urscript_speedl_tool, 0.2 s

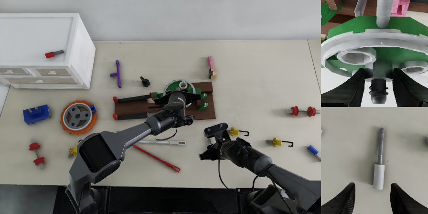R 171 912 190, -11 96 24, 95 4 31, 38. L 34 843 393, 9 73 67, -99 16 -5, 30. Camera 989, -4 93 37, 100 4 0

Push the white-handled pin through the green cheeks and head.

speedl(in_tool([-0.033, 0.016, 0.017, -0.06, -0.05, 0.06]), a=5) # right
rq_move(156) # right
speedl(in_tool([0.009, -0.013, -0.006, -0.09, -0.02, 0.04]), a=5) # left
rq_move(255) # left
